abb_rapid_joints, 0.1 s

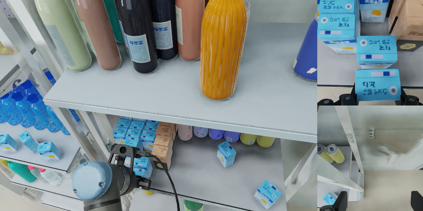R joints -74 -54 -112 -77 83 14, 377 -347 418, 48 -2 -88, -1 -100 2, 88. L joints -63 -60 -162 -27 81 25, 316 237 65, 40 -1 -92, -1 -100 0, 50. Camera 72 10 757, 61 26 -75, 25 -96 -12
T_ROB_R: MoveAbsJ [-73.8,-54.5,-112.0,-77.1,82.7,14.0], vmax, fine, tool0;
T_ROB_R: g_MoveTo 87.6;
T_ROB_L: MoveAbsJ [-63.3,-59.9,-162.4,-27.2,80.8,24.7], vmax, fine, tool0;
T_ROB_L: g_MoveTo 49.7;

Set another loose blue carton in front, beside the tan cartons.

T_ROB_L: MoveAbsJ [-64.4,-63.8,-161.6,-23.9,81.1,24.0], vmax, fine, tool0;
T_ROB_L: g_MoveTo 9.7;
